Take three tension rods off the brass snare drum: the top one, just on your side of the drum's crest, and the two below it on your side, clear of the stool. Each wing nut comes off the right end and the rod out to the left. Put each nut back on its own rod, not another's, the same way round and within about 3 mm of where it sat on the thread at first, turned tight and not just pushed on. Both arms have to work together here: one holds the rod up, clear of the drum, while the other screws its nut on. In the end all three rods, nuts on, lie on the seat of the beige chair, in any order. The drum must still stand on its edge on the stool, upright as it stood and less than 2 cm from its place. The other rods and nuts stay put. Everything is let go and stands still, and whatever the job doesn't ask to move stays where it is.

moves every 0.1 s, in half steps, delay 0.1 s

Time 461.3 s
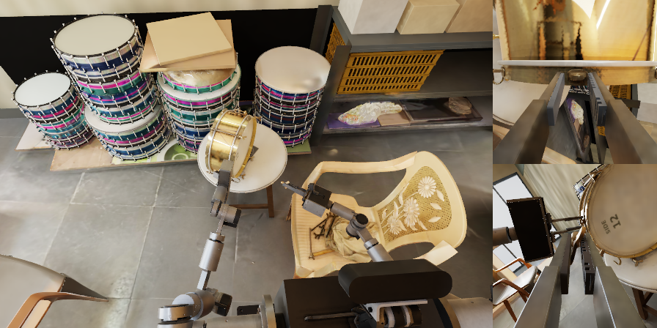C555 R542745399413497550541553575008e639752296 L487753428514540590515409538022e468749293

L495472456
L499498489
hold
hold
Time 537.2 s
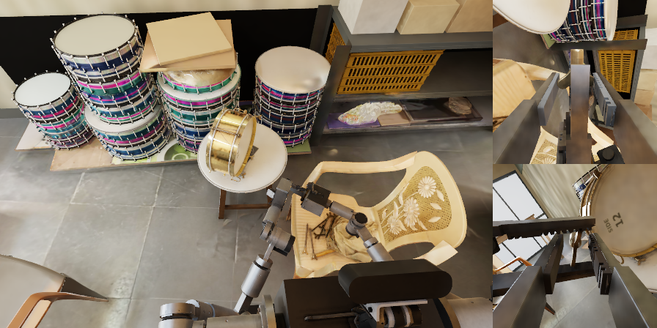C555 R540744399413498549541553574022e639751297 L545745399534544583522411539031e498748277

hold
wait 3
R500500500500500500478
R500500500500500500478
R500500500500500500488
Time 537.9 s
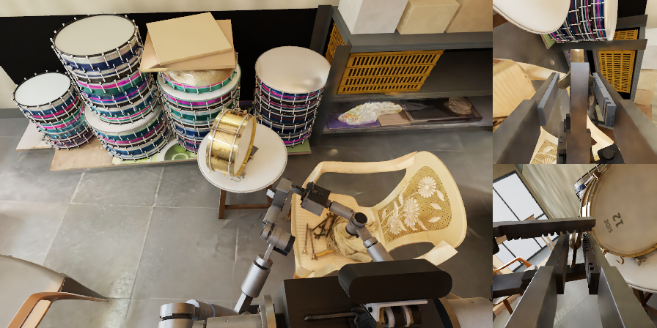C555 R540744399413498549541553574009e639751297 L545746399534544583522411539031e498748277

R500500500500500500492
R500500500500500500492
R500500500500500500492
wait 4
L500500500500500500514
L500500500500500500512
L500500500500500500509
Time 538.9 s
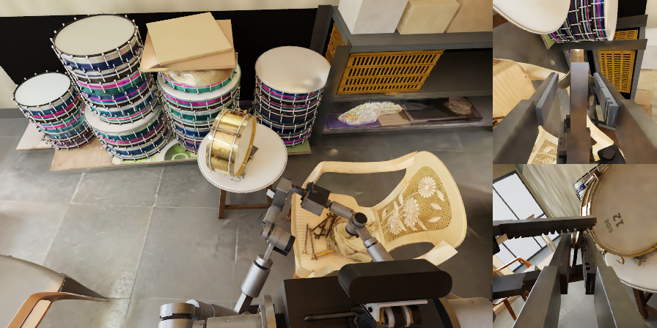C555 R540744399413498549541553574009e639751297 L545745399534544583522411539037e498748277

hold
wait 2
L488484480
L478468458
L481470463500500500477
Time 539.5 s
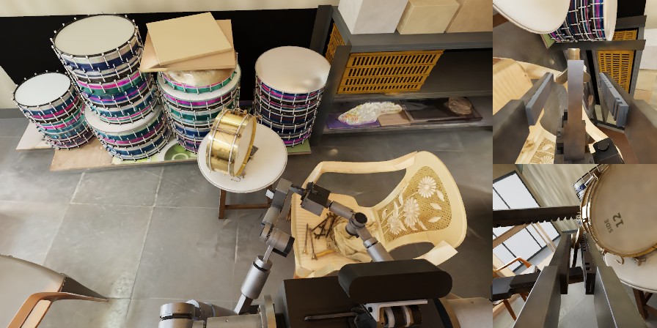C555 R540744399413498549541553574009e639751297 L543743396534544583521410539042e498748277

L489476475500500500477e482506506
L496486489500502500487e481506510
L498496499
hold
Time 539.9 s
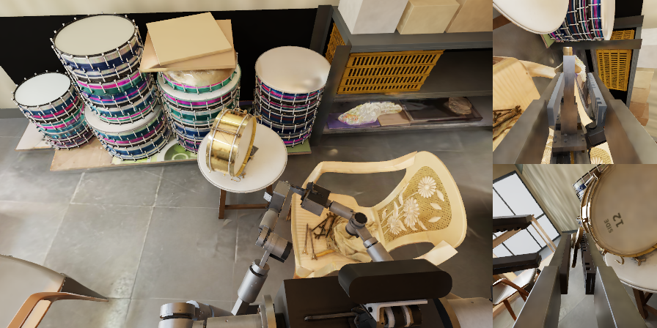C555 R540744399413498549541553574009e639751297 L541739392535544583521410539021e496749276

hold
hold
L496504507500500503500e499498507
L488510529498498509500e490496531
L475518560497498516500e481490563
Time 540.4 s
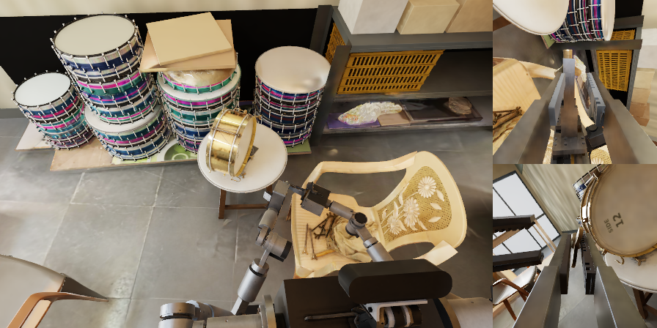C555 R540744399413498549541553574009e639751297 L540740394533546583524411539020e495748281

L453516589496496520500e470480588
L428510612493492520500e464466608
R494496495 L400498628492486519500e457452618
L386476629490484515500e456436620
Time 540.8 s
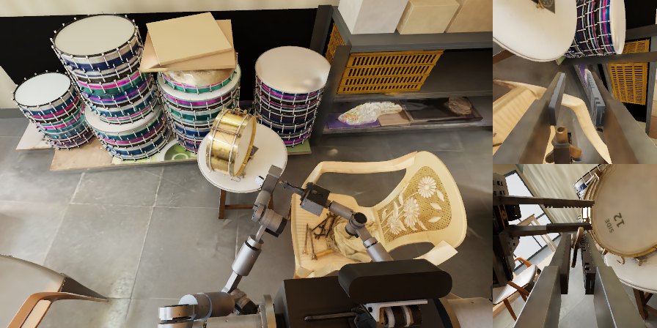C555 R540744399413498549541552575009e639751297 L529743413523553581533417545020e490743297

L374456624489482509500e457422616
L374436611492480504500e459414604
L386428592493480496500e462412588
L405428572494484492500e469418571
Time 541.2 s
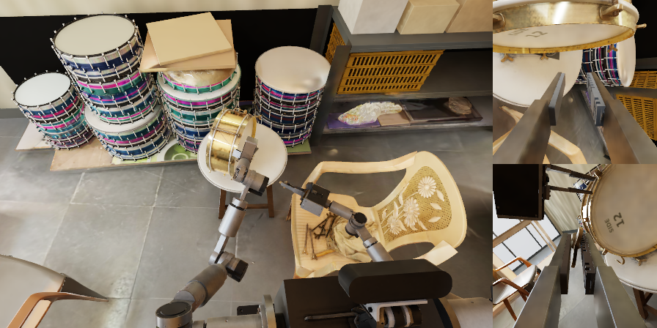C555 R540744399413498549541552575009e639751297 L503735437509561579530423556020e481728319

L430440548495488493500e477434549
L460460526498494496500e487460528
L487484510e495484509
L497496503
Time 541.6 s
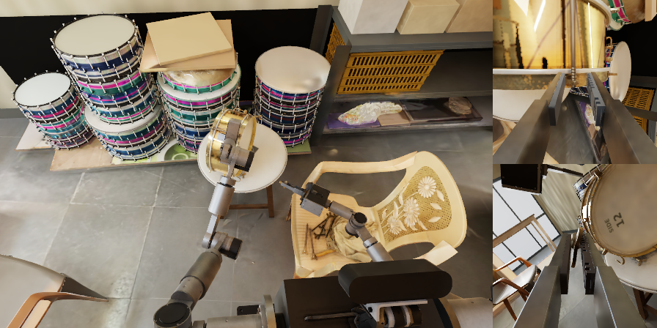C555 R540744399413498549541552575009e639751297 L491724446506562578523423560020e477716328

hold
hold
hold
L500506506
L501512511
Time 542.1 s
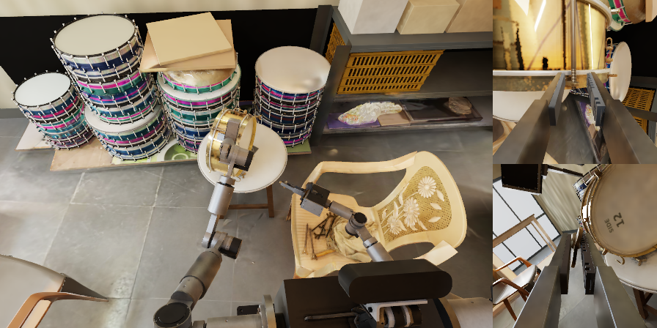C555 R540744399413498549541552575009e639751297 L490725447506563578523423560020e477715329

L502512513
L502510513
L501508511
L501508508498498499500
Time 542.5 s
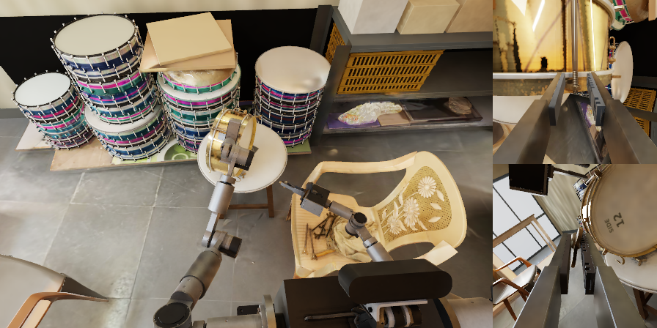C555 R540744399413498549541552575009e639751297 L491727449506563577523424560020e477715329

L501508508
L501506508
L501504508
L500504506
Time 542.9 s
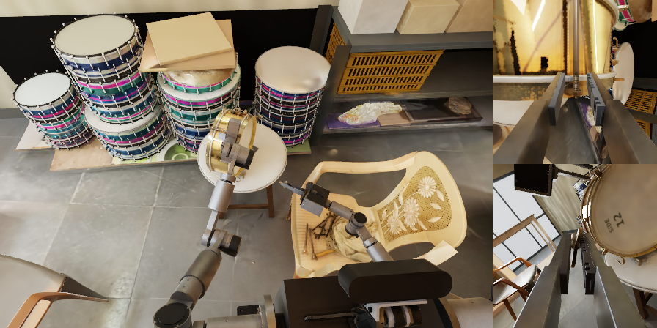C555 R540744399413498549541552575009e639751297 L491729451506563577522424561020e476714330

L500504506
L500504506
L500504506
L500504506
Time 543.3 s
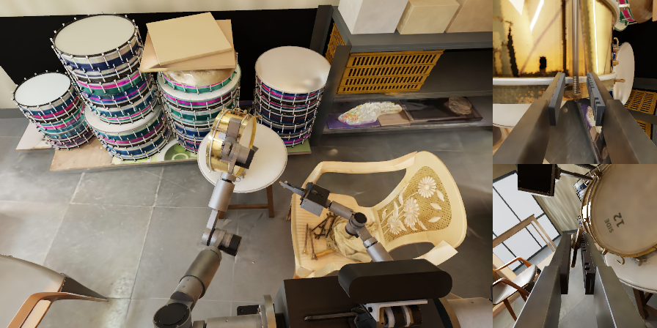C555 R540744399413498549541552575009e639751297 L491730452506563577523424561020e476713330

L500502503
L500502503
L500504503
L500504503
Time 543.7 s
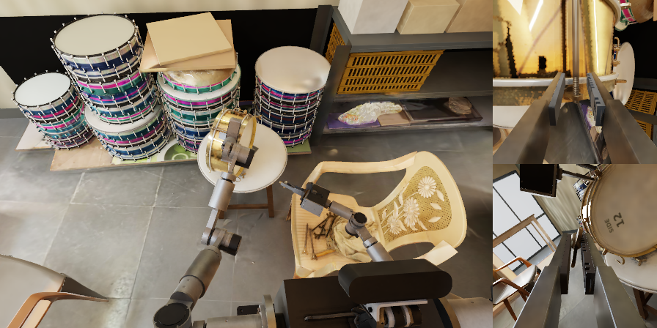C555 R540744399413498549541552575009e639751297 L491731453506563577523424561020e476713330

L502502504
L500502506
L499502504
hold
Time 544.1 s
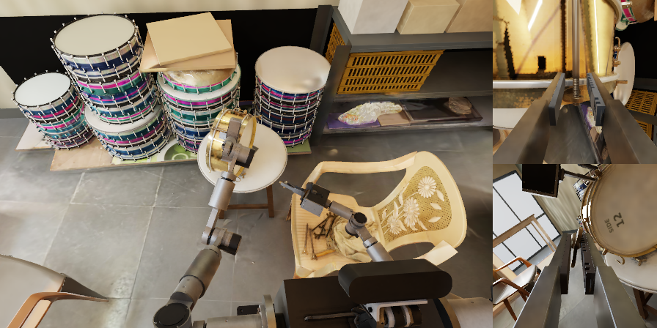C555 R540744399413498549541552575009e639751297 L491731454506563577523424561020e476712330

hold
hold
L500502500501500498485
L500504497501500498485
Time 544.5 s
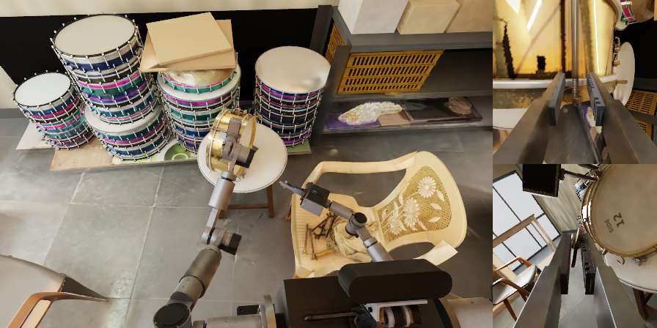C555 R540744399413498549541552575009e639751297 L491731454506563577522424561016e476712330

L500504497500500500493
hold
hold
hold
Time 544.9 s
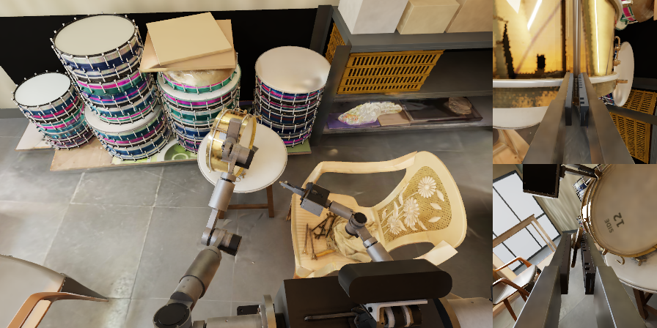C555 R540744399413498549541552575009e639751297 L491732454506563578522423560005e476713330

L500500500500500500506
hold
hold
L488500505500500500508
L477500509
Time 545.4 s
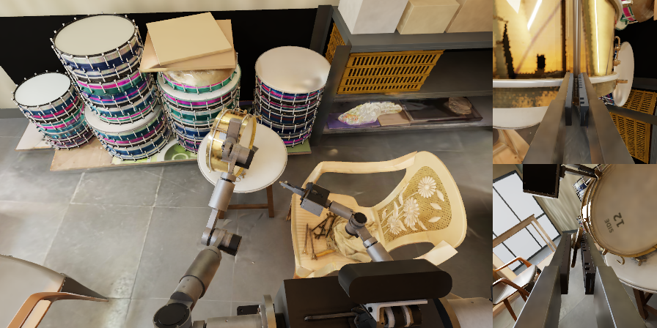C555 R540744399413498549541552575009e639751297 L491732454506563577522423560005e476713330

L474500509
L475498508497502497500
L474496509497504495500
L473494511498504493500
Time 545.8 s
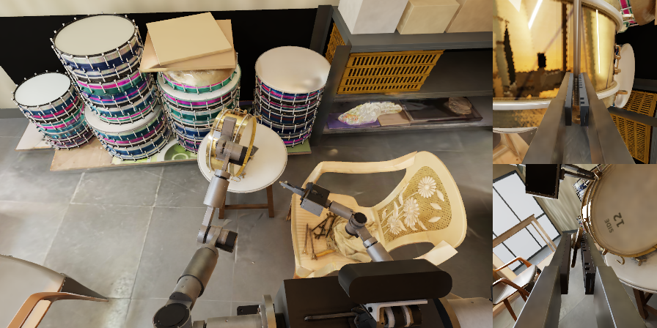C555 R540744399413498549541552575009e639751297 L486732456508564577522424561005e473711332

L474496509496502492500
L472496508496502492500
L472496508498504493500
L482496506
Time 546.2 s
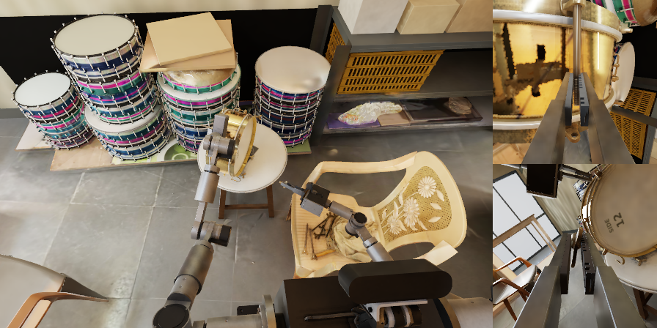C555 R540744399413498549541552575009e639751297 L480731457513565575519424562005e468707333

L484498507
L478502510
L473502511
L473502511
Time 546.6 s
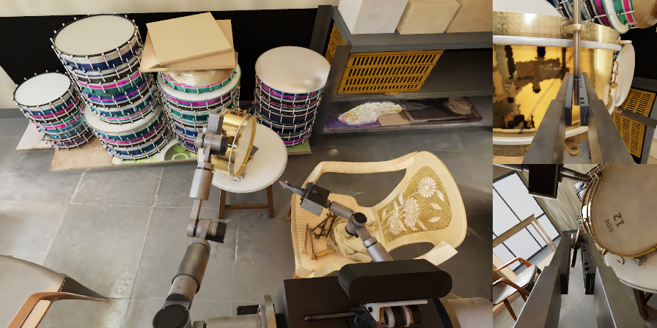C555 R540744399413498549541552575009e639751297 L476731459514565575519424562005e465705334

L473504511
L475502511
L485500506
hold
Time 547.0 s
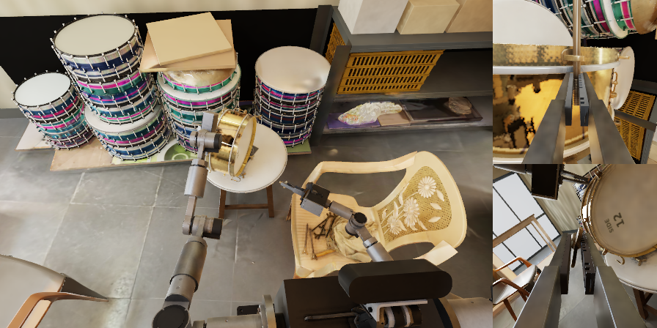C555 R540744399413498549541552575009e639751297 L471732461514565575519424562005e462702335

L503494505500500500520
L505488510500500500520
L502490507500500500512
L500496503
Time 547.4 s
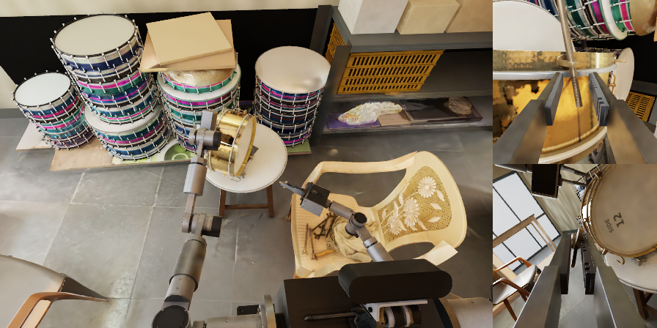C555 R540744399413498549541552575009e639751297 L470731462514565575519424563024e462700336

L496492492
L493484484
L490486484
L488490487
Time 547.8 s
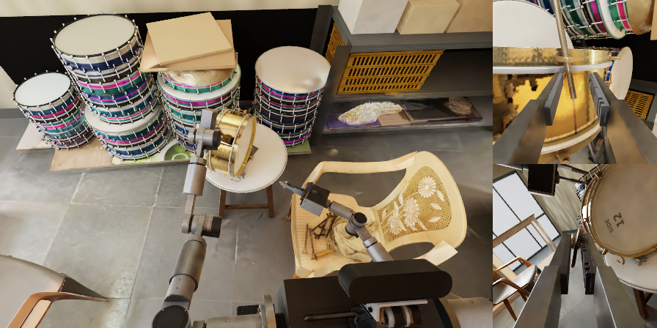C555 R540744399413498549541552575009e639751297 L470728461515565575519424562025e462701336

L483498496504500498500
L481508504508500499500
L481514507508498499500
L484510507507500501500
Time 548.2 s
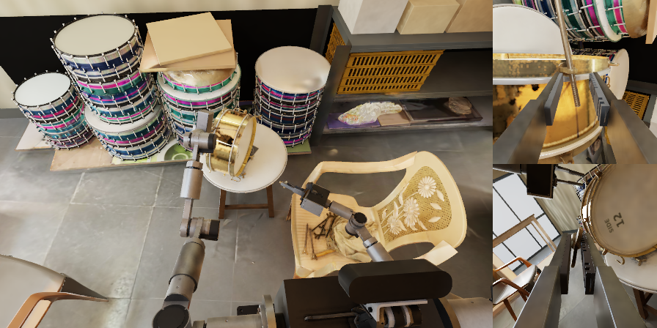C555 R540744399413498549541552575009e639751297 L467728460515562577518422560025e460705334

L485508506506500500500e484518491
L486508504506500500500
L490508502506500500500
L490506502
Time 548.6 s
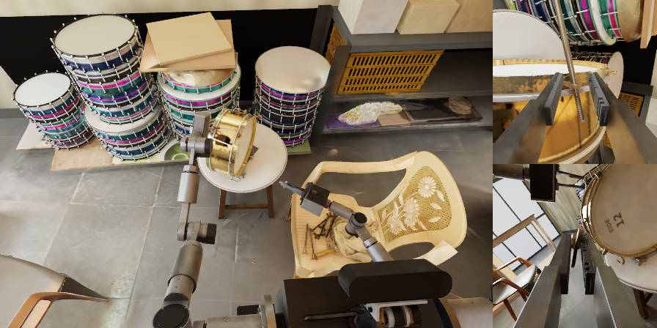C555 R540744399413498549541552575009e639751297 L464730461515558580518419556025e458708333

L489506504504500501500
L490504505
L493508502503500500500
L493504502504500498500
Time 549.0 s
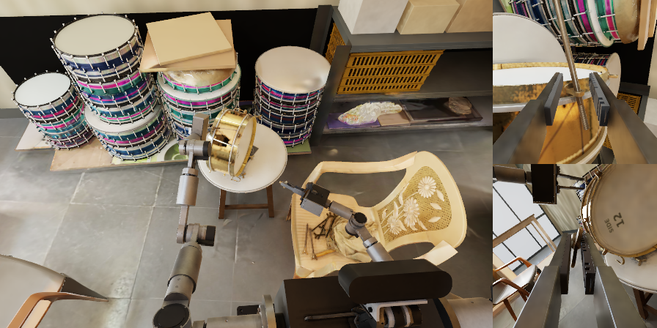C555 R540744399413498549541552575009e639751297 L462730462514556582518417553025e457710332

L493504502504500498500
L493504502
L493504502502498501500
L496502502503498500500
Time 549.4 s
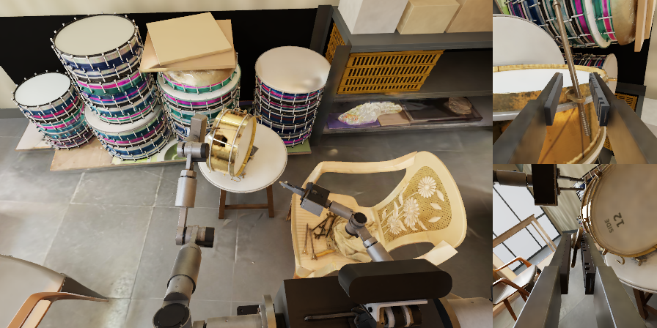C555 R540744399413498549541553575009e639751297 L460731462515554583517416551025e456712331

L496504502
L496504502502500501500
L496502502
L496502502503500500500
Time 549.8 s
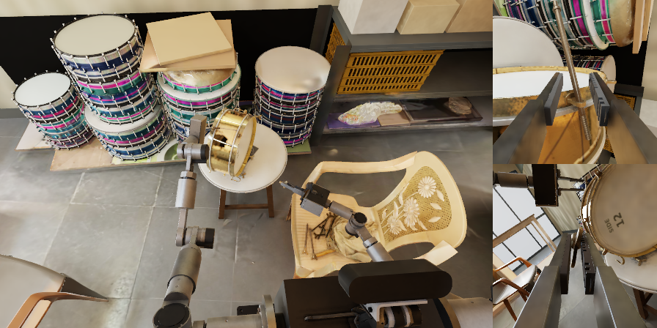C555 R540744399413498549541553575009e639751297 L460731463514553584517415550025e456713330

L496502502
L496504502
L496502502503500500500
L496502502
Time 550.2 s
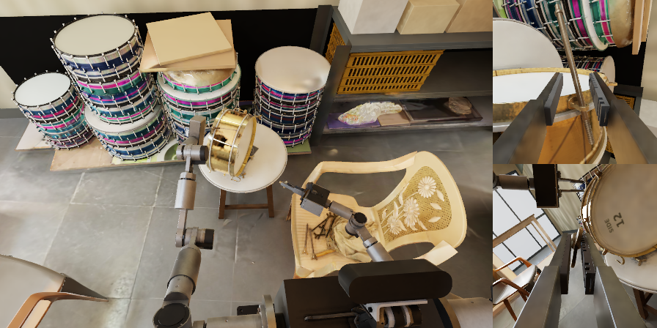C555 R540744399413498549541553575009e639751297 L459732463514551585517414549025e455713330

L497504500
L497502500
L497502500502500501500
hold
